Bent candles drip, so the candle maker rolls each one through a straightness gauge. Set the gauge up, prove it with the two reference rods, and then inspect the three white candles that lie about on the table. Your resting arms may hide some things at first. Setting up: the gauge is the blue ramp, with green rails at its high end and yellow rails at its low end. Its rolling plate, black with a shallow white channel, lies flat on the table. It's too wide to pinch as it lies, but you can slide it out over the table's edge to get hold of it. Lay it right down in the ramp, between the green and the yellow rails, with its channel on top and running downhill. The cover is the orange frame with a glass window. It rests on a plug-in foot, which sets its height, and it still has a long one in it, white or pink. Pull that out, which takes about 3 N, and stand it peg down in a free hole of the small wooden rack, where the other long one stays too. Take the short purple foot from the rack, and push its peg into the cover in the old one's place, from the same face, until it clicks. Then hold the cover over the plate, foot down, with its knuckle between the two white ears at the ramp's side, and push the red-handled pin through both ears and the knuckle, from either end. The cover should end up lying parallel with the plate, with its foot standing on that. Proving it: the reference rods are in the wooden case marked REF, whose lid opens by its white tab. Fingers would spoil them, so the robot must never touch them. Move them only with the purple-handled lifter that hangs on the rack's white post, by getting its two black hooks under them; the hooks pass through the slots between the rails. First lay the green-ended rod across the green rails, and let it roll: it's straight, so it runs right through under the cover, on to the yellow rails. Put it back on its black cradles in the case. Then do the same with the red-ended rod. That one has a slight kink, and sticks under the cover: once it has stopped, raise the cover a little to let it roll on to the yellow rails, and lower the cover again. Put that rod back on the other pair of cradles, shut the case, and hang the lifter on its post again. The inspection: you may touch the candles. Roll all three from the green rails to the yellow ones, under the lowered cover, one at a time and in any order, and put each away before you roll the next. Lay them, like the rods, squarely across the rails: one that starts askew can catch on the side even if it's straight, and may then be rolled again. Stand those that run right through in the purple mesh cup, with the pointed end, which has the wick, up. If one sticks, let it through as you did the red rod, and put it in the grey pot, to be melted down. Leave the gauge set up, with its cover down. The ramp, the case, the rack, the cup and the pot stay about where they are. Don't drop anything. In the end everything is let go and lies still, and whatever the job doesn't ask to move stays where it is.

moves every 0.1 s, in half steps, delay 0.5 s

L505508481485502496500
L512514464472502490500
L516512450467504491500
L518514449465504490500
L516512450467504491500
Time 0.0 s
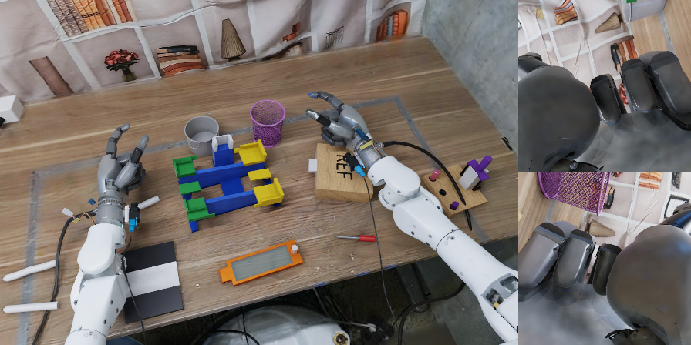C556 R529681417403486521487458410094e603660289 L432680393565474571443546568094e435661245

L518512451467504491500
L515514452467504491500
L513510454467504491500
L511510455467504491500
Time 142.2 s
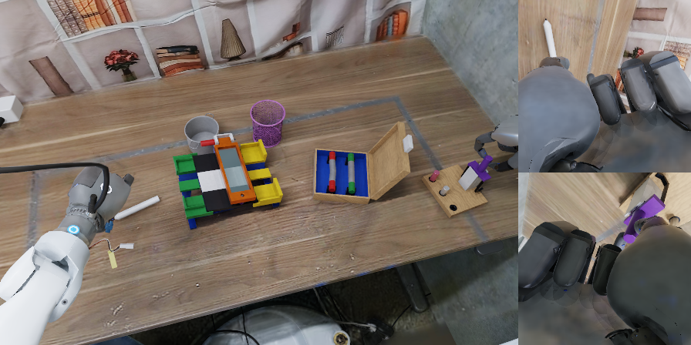C556 R630689384496600506535507406013e639632277 L427674350463584539521466592033e407630211

R443408503501508496490
R431406503502508499490
R432402506502510499490
R425406508502510499490
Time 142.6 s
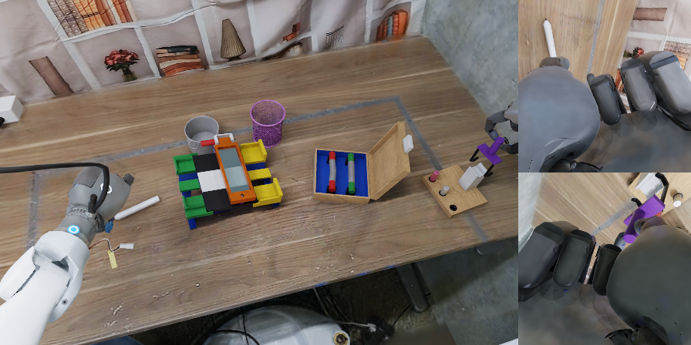C556 R628672385496600506533507406013e642628275 L427674350463584539521466592033e407630211

R417410508502510499490
R417438506502510499490
R421462507504510499490
R426478504502510499490
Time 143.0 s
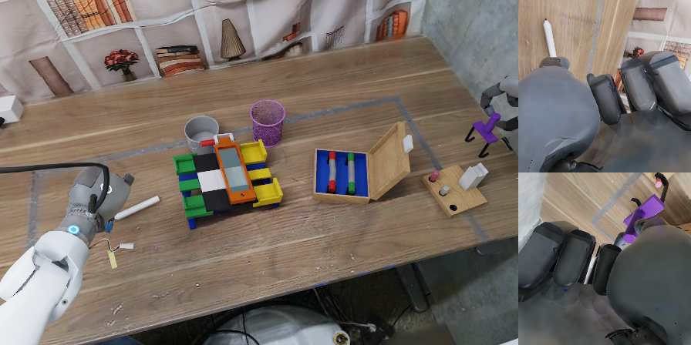C556 R617654386497600506526506404013e644625272 L427674350463584539521466592033e407630211

R452484501e504476509
R449498502500504500490e503476511
R440510506500510500490
R424514504501510498490
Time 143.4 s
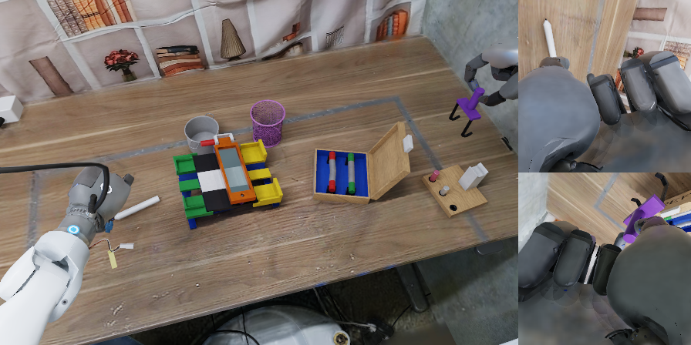C556 R602640387498600507517507402013e644621275 L427674350463584539521466592033e407630211

R448506500
R454518500500504500490
R448530506500508500490
R437542503498506499490e489492539
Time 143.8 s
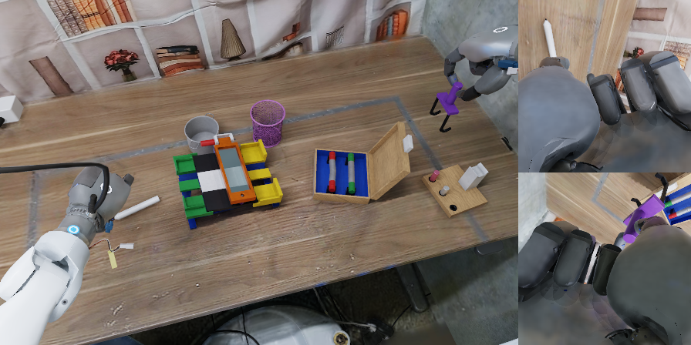C556 R592638388498600507512507401013e645618277 L427674350463584539521466592033e407630211

R459528499e488512528
R463530500500502500490
R460542508502506501490
R454558502500506500490e484510535
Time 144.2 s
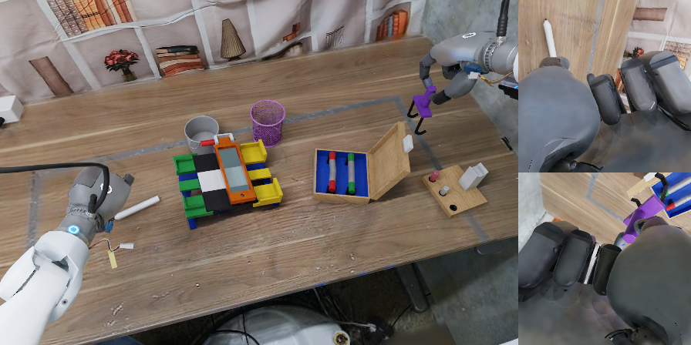C556 R580642389499600507504507400013e644614281 L427674350463584539521466592033e407630211

R471540498e485534525
R463538498499502502490
R460544508502506501490
R452558501498504499490e465558536
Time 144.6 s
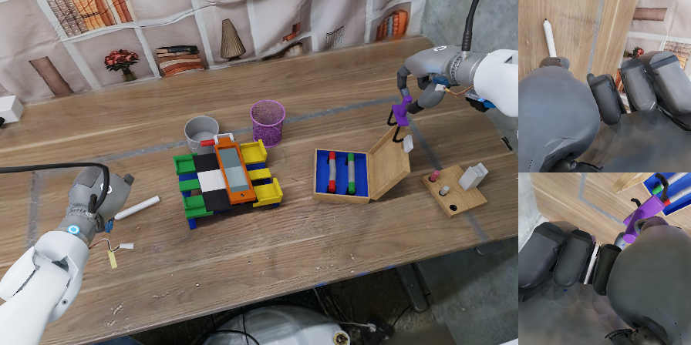C556 R572648390499600507501507400013e643613286 L427674350463584539521466592033e407630211

R463536500e472556519
R463540500497502503490
R467542507502506501490
R461552499498506501490
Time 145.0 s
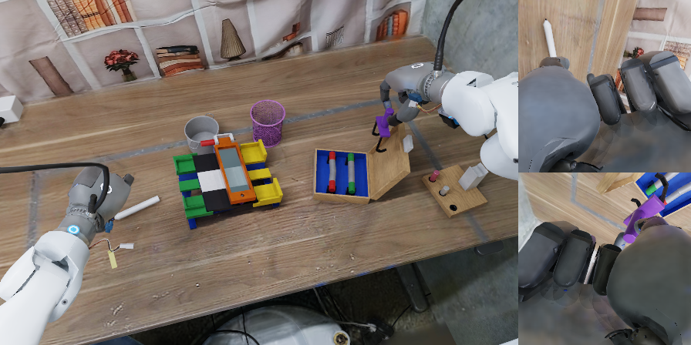C556 R565659391500600507496507400013e639617292 L427674350463584539521466592033e407630211

R467544499
R479534502
R491528504500502500490
R495524505
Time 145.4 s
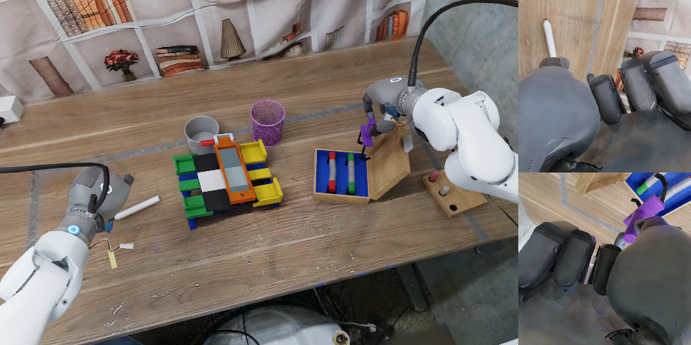C556 R558668391501600508493508401013e634626297 L427674350463584539521466592033e407630211

R495520503
R497514503
R499512504
R499514504
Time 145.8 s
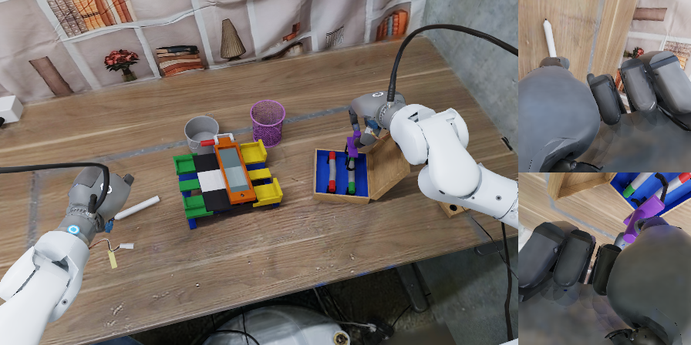C556 R553677391501600506491506401013e629632299 L427674350463584539521466592033e407630211

R499514504
R499514502500502500490
R499508502
hold
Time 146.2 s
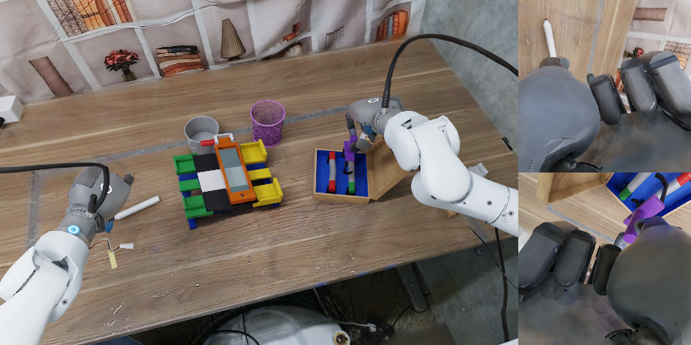C556 R552680391501600506491507401013e628635299 L427674350463584539521466592033e407630211

hold
R501496502
R501496502
R501496502
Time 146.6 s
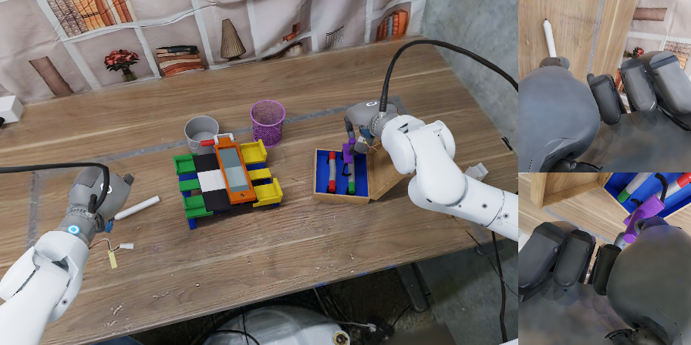C556 R552683391501600507490507401013e627636299 L427674350463584539521466592033e407630211

R501496504
R499496502
R501496502
R501498502
R499498502
R499496502
R499496502
R496514501504504499490
R490530499509508498490
R488544492
R494542492
R502536499
R502534501
R501524498
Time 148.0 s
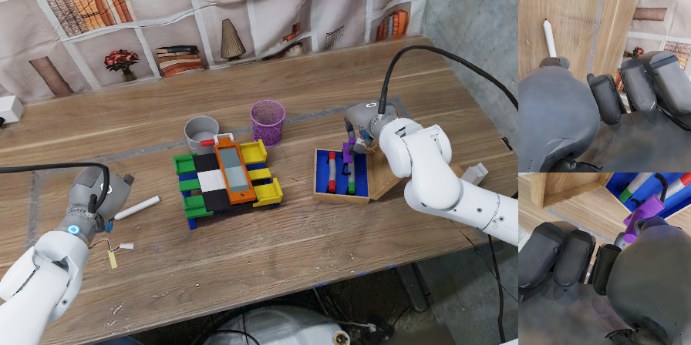C556 R551684392502600510488510401013e626638298 L427674350463584539521466592033e407630211

R501510498
R509500498
R519500499
R527496499
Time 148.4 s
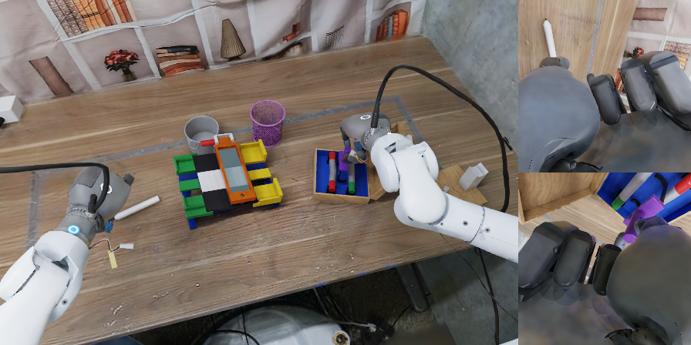C556 R550692391502599511487511401013e624641297 L427674350463584539521466592033e407630211

R527496499
R516496500
R504496501
R498480501
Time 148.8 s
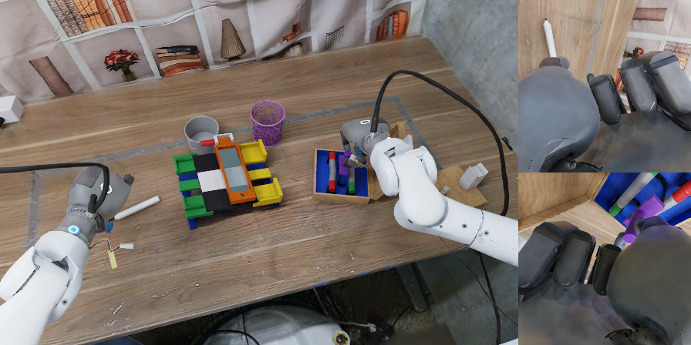C556 R552694391502600510487510401013e624642296 L427674350463584539521466592033e407630211

R498466501
R500452506
R500450506
R498466506
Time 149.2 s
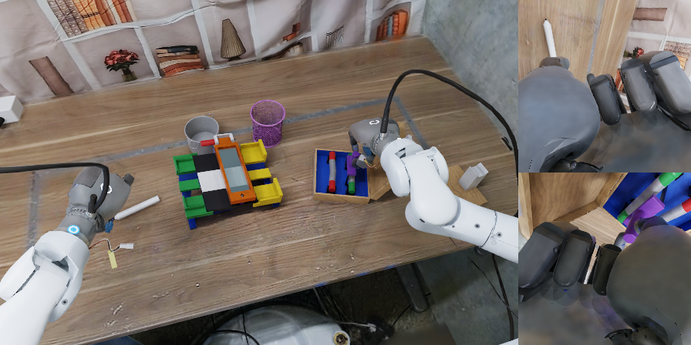C556 R556694390502600510486510401013e627640294 L427674350463584539521466592033e407630211

R498482506
R501492504
R501492504
R499494504
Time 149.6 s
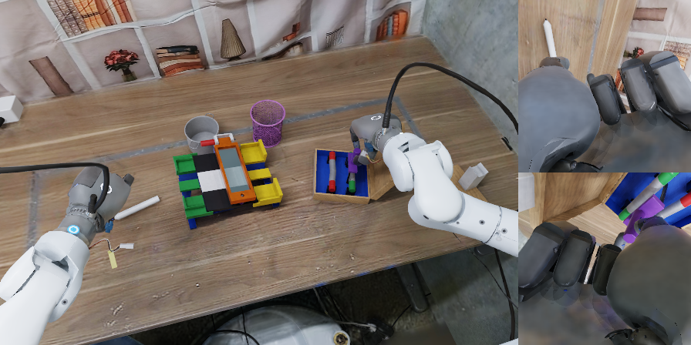C556 R556689390503600509487509401013e628638295 L427674350463584539521466592033e407630211

R499494502
R499494502
R499494502
R499494504
R499494504
R499496502
R499496502
R499496502
R499496502
R499496502
R499496502
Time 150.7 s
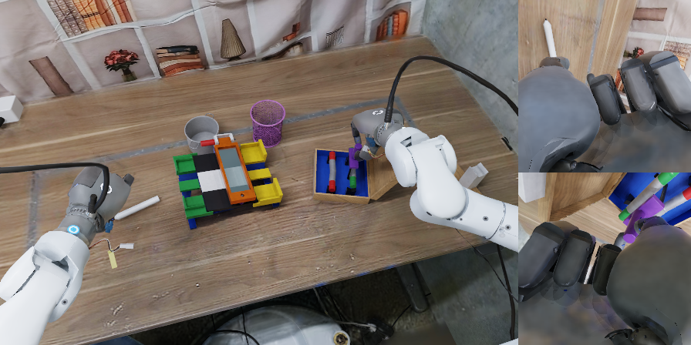C556 R556686390502600510487510401013e628636296 L427674350463584539521466592033e407630211

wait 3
R498468501
R494438500498500501490
R465436505498498508490
R443452505497496510490
R432468499495496511490
R430474499495496511490
R429476501495496511490
R429478501495496511490e462494545
R429476501495496509490e464488548
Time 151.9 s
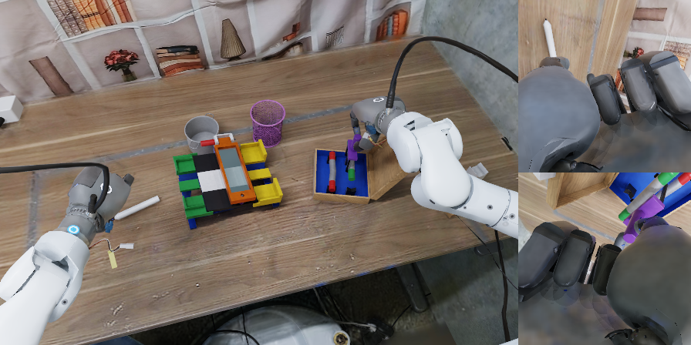C556 R552677390500600507487507401013e627635300 L427674350463584539521466592033e407630211

R429474501496496507490
R426476498496494507490
R428476498496492507490
R430476499496492505490e461480543
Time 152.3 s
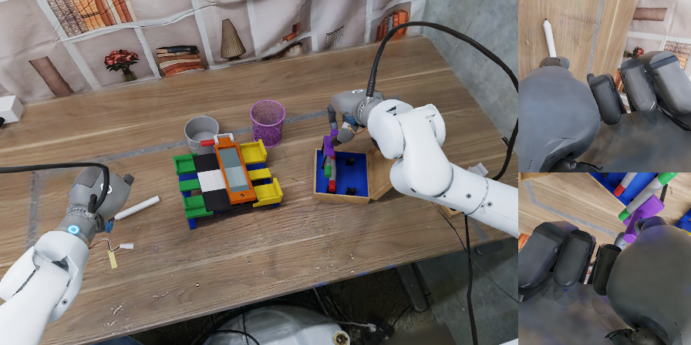C556 R538672389492600503489502401013e619637306 L427674350463584539521466592033e407630211

R430476497496494505490e460474545
R430472499499492504490
R428474496498490501490
R430476497498490501490
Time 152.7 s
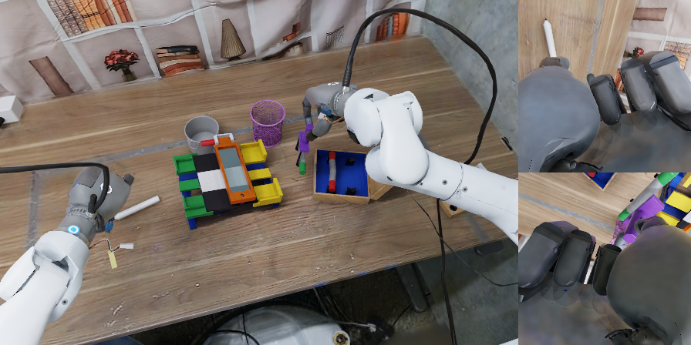C556 R524667389486599499493498400013e611636315 L427674350463584539521466592033e407630211

R428478496500490500490e455470535
R427482492500490500490e457466536
R429480493502490499490
R430488491505490497490
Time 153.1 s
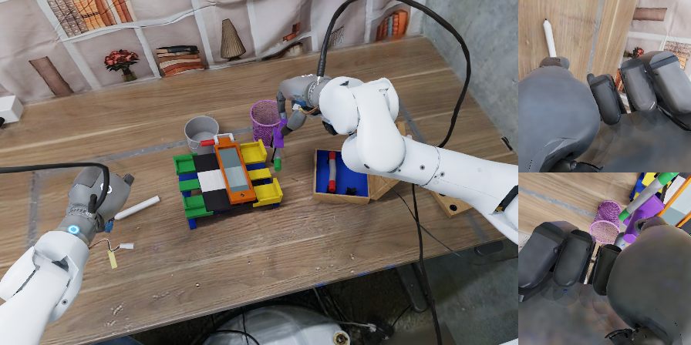C556 R510662388483598496498495400013e603633322 L427674350463584539521466592033e407630211

R430498484506488493490
R429504480506488493490e448472523
R430510476508488492490e447470520
R434512477511488489490
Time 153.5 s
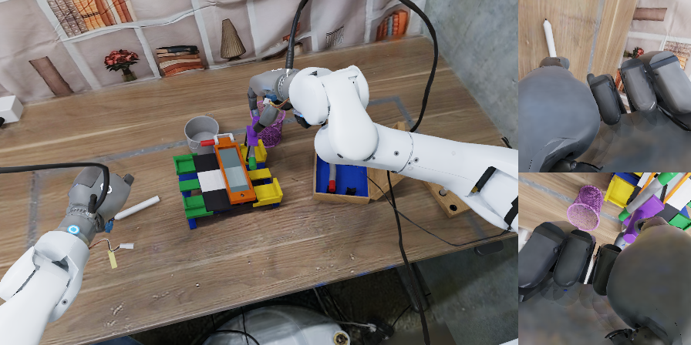C556 R495658386482598494505495400013e593629328 L427674350463584539521466592033e407630211

R433520473512488487490
R435524471512488487490
R442526471510490488490
R451522476509492490490
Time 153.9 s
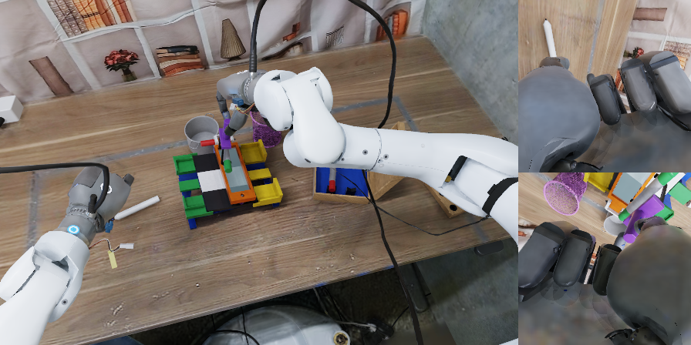C556 R483657383485599496512497401013e584626332 L427674350463584539521466592033e407630211

R461518483507494491490e460484501
R476524489504496495490e475492499
R488524499
R494526498501500496490
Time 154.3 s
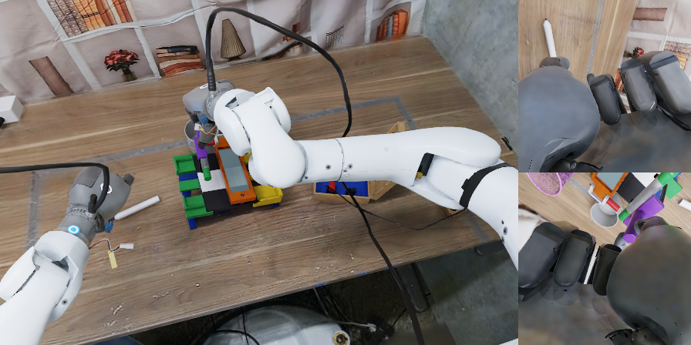C556 R468660378493600505521506402013e571623334 L427674350463584539521466592033e407630211

R495526495
R495522496
R497520497
R497520497501498498490
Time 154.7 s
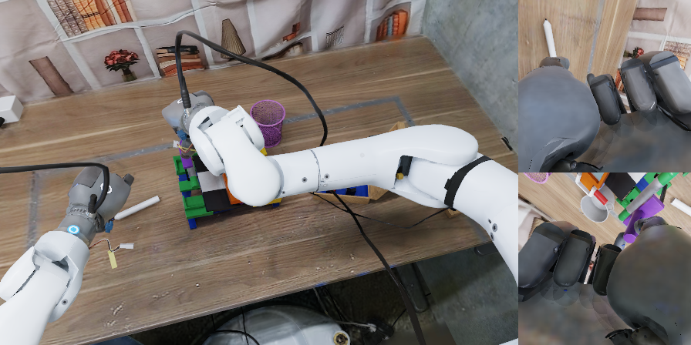C556 R461663375497600509525509404013e564621333 L427674350463584539521466592033e407630211

R495520496
R497516497
R499510498
R500506500
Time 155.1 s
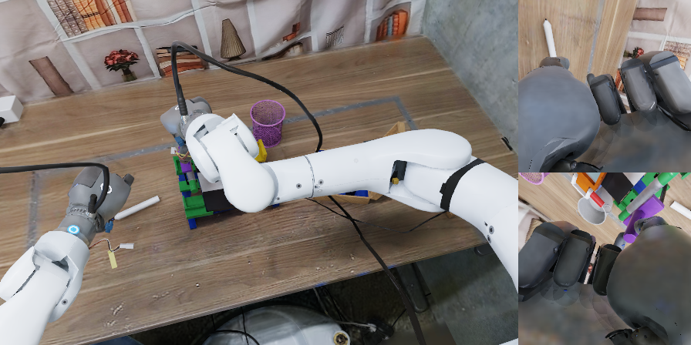C556 R460667374498600509525509404013e563623332 L427674350463584539521466592033e407630211

R501506498
R501506498
R501504498
hold
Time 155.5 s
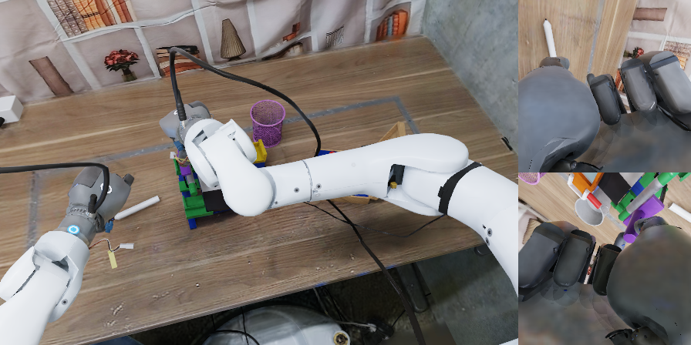C556 R459669374498600509525510404013e562624332 L427674350463584539521466592033e407630211

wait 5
R496516499
R494530500
R496534499
R498524499496500499490
R498518499
R498512501
R496514501
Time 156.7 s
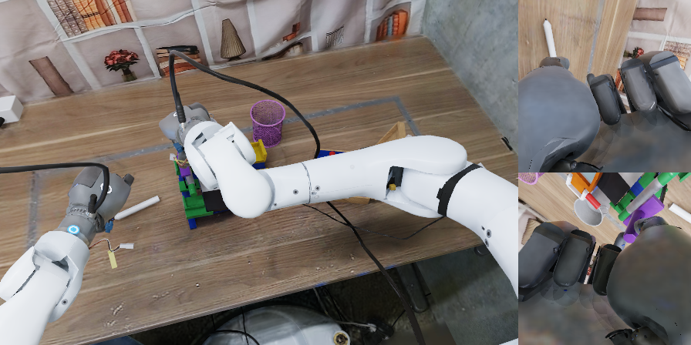C556 R458671374498600510526510404013e562625331 L427674350463584539521466592034e407630211

R498510499
R500510500e501518490
R498512499e499522487
R499518498
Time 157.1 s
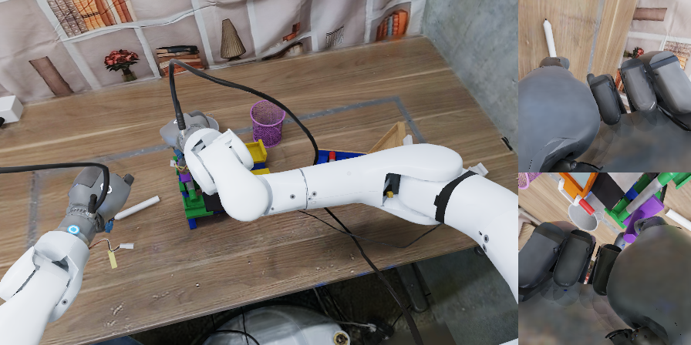C556 R458676374499600508526508404013e561628330 L427674350463584539521466592034e407630211

R501512498
hold
hold
hold
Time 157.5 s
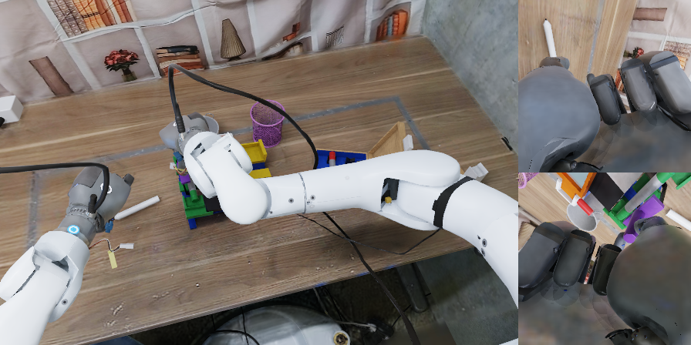C556 R457678374499600509526509404013e561630328 L427674350463584539521466592034e407630211

hold
hold
hold
hold
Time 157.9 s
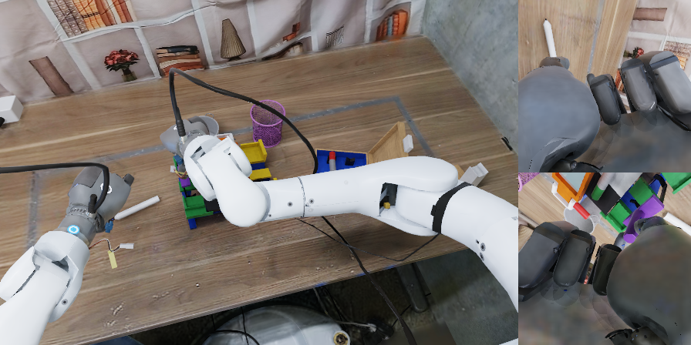C556 R457680373499600508526508404013e561632327 L427674350463584539521466592034e407630211

hold
hold
R506466502
R510430503
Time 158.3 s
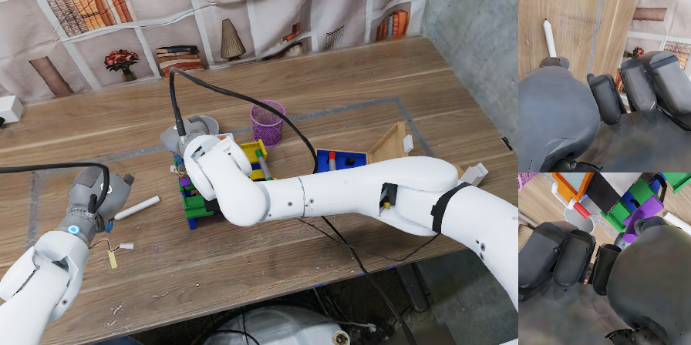C556 R457680373499600508526508404013e561632327 L427674350463584539521466592034e407630211

R523408515
R540410522
R555434526
R558454524499500502490
R556468522
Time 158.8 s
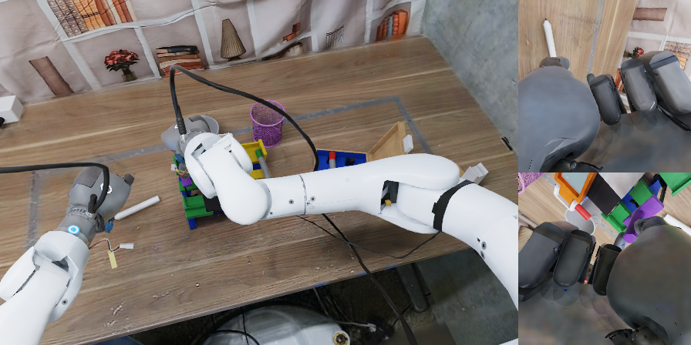C556 R458677373500600507526507404013e562630329 L427674350463584539521466592034e407630211

R560482523e562476509
R565494520e569480505
R564498522
R560514517
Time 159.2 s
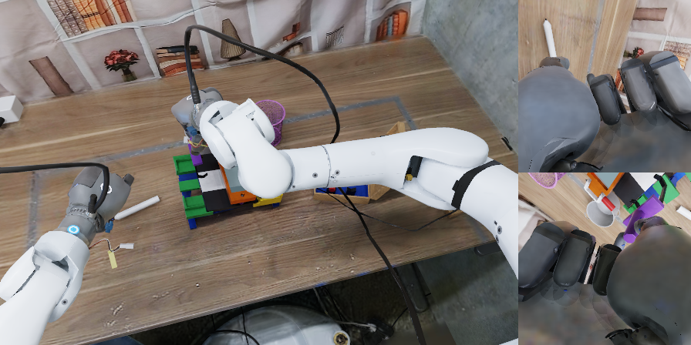C556 R467663377499600508526508404013e570622334 L427674350463584539521466592034e407630211

R561530513
R557538510
R548542507
R538540505502500501490
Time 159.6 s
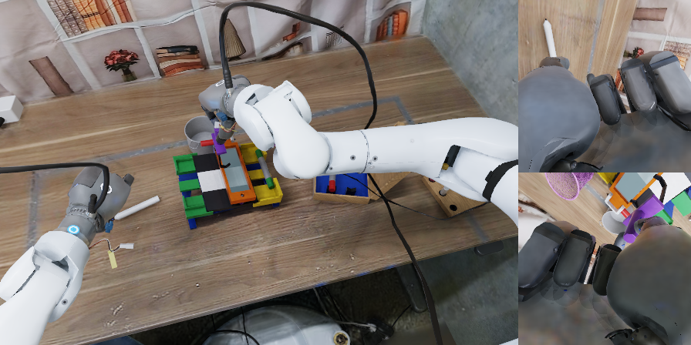C556 R478660381498600507525507403013e581619335 L427674350463584539521466592034e407630211

R531538500
R525532499
R515518498
R505518497
